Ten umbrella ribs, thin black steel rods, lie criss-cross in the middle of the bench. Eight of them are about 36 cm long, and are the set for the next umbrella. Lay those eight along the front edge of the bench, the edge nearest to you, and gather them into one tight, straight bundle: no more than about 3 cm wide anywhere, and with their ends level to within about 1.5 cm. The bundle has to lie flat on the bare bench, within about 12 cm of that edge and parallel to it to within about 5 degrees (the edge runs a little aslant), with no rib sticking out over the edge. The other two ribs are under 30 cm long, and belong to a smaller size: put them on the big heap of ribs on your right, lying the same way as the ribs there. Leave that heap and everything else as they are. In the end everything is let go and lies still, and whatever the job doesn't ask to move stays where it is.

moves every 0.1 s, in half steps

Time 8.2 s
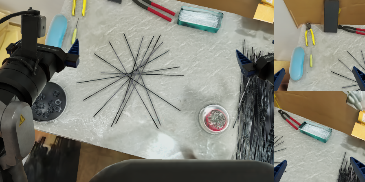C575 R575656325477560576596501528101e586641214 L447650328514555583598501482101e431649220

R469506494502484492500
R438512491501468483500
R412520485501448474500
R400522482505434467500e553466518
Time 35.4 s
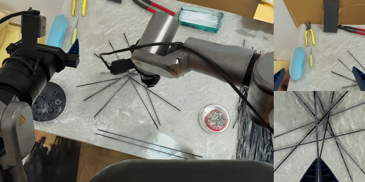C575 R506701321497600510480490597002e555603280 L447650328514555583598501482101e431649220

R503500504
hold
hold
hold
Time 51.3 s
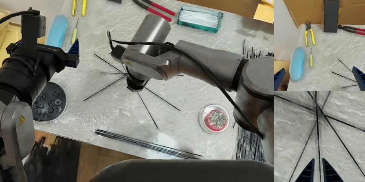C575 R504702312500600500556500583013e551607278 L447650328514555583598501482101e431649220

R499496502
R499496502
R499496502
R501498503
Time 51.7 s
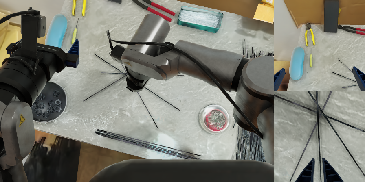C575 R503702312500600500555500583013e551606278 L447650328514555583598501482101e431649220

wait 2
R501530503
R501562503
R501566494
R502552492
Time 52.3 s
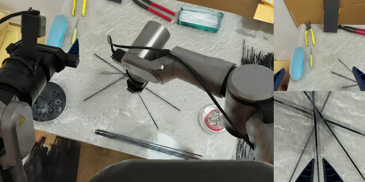C575 R503710313500600500556500583013e547611276 L447650328514555583598501482101e431649220

R500528496500500500488
R500512496500500500488
R499504497
R499504497
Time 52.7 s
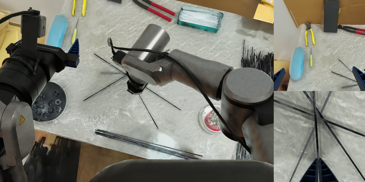C575 R504713313500600500556500583002e546612275 L447650328514555583598501482101e431649220

R500478496
R500452496
R504434486
R506432472
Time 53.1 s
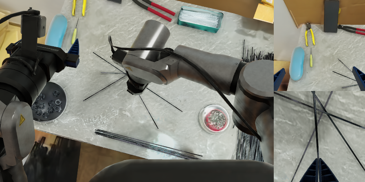C575 R504704310500600500556500583002e551608278 L447650328514555583598501482101e431649220

R505460480
R504486497
hold
hold
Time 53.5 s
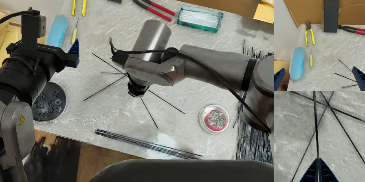C575 R504701308500600500555500583002e556606279 L447650328514555583598501482101e431649220

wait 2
R508500468500494500499
R513500435498490499499
R524506388497476496499
R532508362497466496499
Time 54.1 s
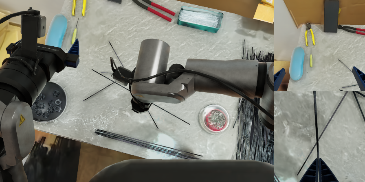C575 R507701293501600501546499589002e563606278 L447650328514555583598501482101e431649220

R535512346497462496499
R533514350497464496499
R528534370496474498499
R525552390496484498499
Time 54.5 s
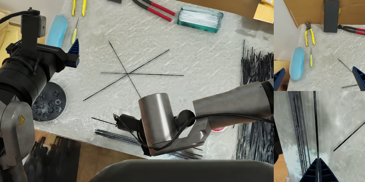C575 R513706267503600501526498596002e569609275 L447650328514555583598501482101e431649220

R515550434496492498499
R504540469
R500522496500500500514
R501508494498500499511
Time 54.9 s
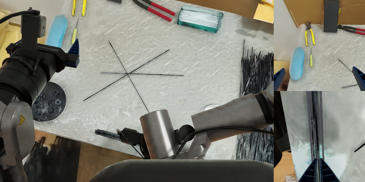C575 R515712262503600500524499597009e569614273 L447650328514555583598501482101e431649220

R497502496497500501507e496494505
hold
hold
hold
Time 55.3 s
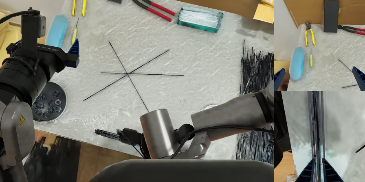C575 R515712261503600499524500597012e569613273 L447650328514555583598501482101e431649220

hold
R500474500
R499446502
R488440554506486501500
R478450598512472503500
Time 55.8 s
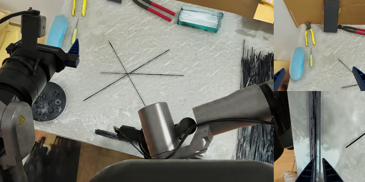C575 R513704266503600500516499599012e569608276 L447650328514555583598501482101e431649220

R473470629515466505500
R474486631515460505500
R473496633518456504500
R472498630518454504500
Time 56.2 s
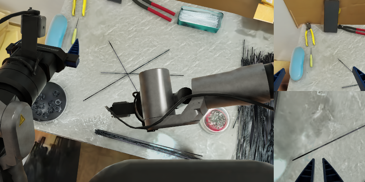C575 R507701292497599511485488598012e566601279 L447650328514555583598501482101e431649220

R473500629516456503500
R473500629515458505500
R474500627515462505500e478512501
R477500624514466504500e470520497
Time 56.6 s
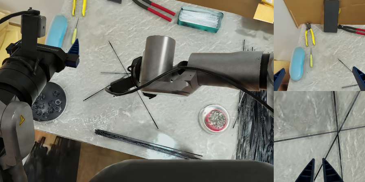C575 R502701318489597520455478586012e561600280 L447650328514555583598501482101e431649220

R478504589507480503500
R485502564505490503500
R491502529504494502500
R498500510
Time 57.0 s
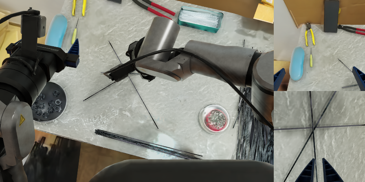C575 R499702329486597522448474582012e556603280 L447650328514555583598501482101e431649220

hold
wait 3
R497532501
R496562503
R501564498
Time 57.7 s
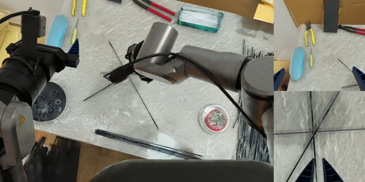C575 R499709330486596523448473581012e553607278 L447650328514555583598501482101e431649220

R500548500
R500524500497502501488
R501510498497502501488
hold
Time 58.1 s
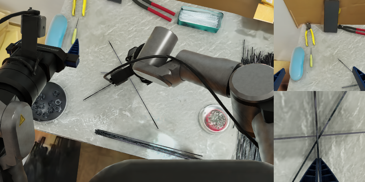C575 R499713330486597522448474582002e550610277 L447650328514555583598501482101e431649220

hold
R499474497
R499450497
R506432492
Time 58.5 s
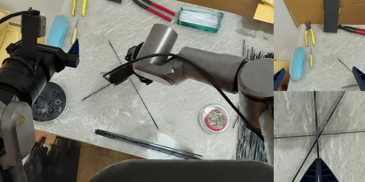C575 R498708328486597521449475582002e553607278 L447650328514555583598501482101e431649220

R511432476
R509460482
R505486498e514500498
R504498502e506508496
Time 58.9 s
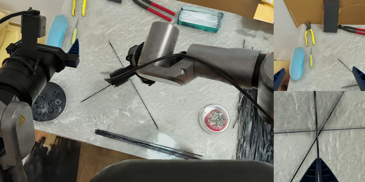C575 R499701325486597522448474582002e559602280 L447650328514555583598501482101e431649220

hold
hold
R503498504
R503498504
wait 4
R508502473498506499499
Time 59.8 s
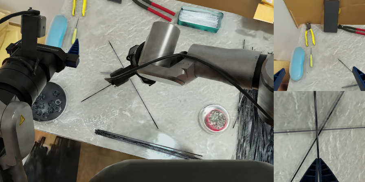C575 R500701325486597522450474582002e560603279 L447650328514555583598501482101e431649220

R517502446496514500499
R526504406489526499499
R534506381486538498499
R533508368483544499499
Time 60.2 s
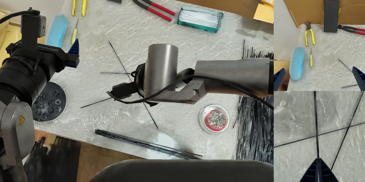C575 R506701306492598517471481594002e567603278 L447650328514555583598501482101e431649220

R533508368480548500499e542534478
R535506369480550500499e540540472
R533506368480552500499
R533512369483546499499
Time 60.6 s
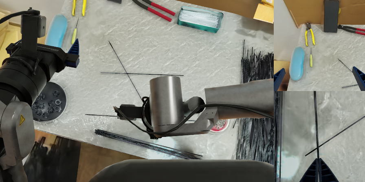C575 R513702280497600507509494599002e575609273 L447650328514555583598501482101e431649220

R532518371485540499499
R528536394488524501499
R523552418493510501499
R512546455e497516492
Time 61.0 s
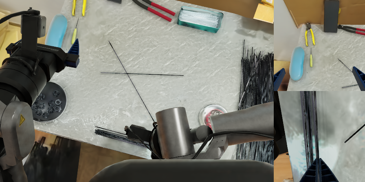C575 R518709262498600501525500597002e579616268 L447650328514555583598501482101e431649220

R504534478e488502503
R498514499501498498514
R498504499501498498511
R496500500500498500508
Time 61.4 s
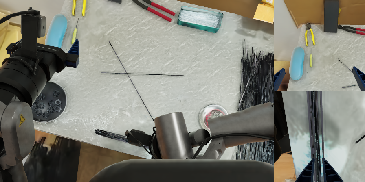C575 R519712261498600500524500597012e578616268 L447650328514555583598501482101e431649220

hold
hold
hold
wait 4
R500470504
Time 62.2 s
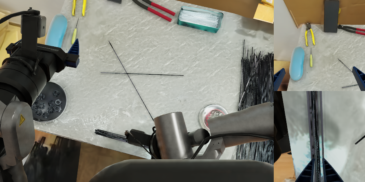C575 R518711260498600500524501597012e577615269 L447650328514555583598501482101e431649220

R499440511
R488440567505496504500
R479454616506490505500
R477476648507490503500e481454531
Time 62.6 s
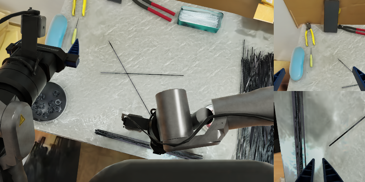C575 R516702275496600500518500598012e577608273 L447650328514555583598501482101e431649220

R473490651506488505500
R472498648508488506500
R473498646508488506500
R475500643506490505500
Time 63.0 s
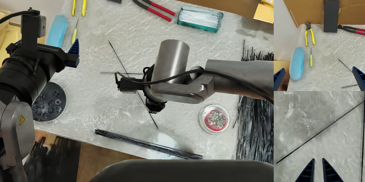C575 R510702304492600504506497600012e569604277 L447650328514555583598501482101e431649220

R476500641505492504500e430516509
R480500608503494504500e434520504
R484502572
R494504532
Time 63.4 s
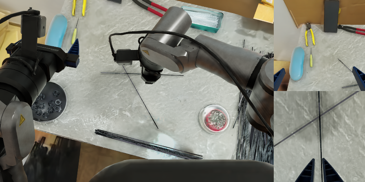C575 R507702323490599505502495600012e558606278 L447650328514555583598501482101e431649220

R499500513
hold
hold
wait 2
R498532499
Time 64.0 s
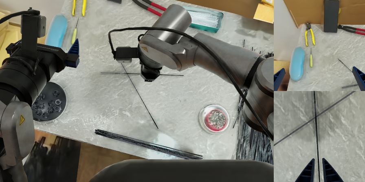C575 R506702324490599505503495600012e556606278 L447650328514555583598501482101e431649220

R497566501
R500570496
R503552495
R501526498500500500488
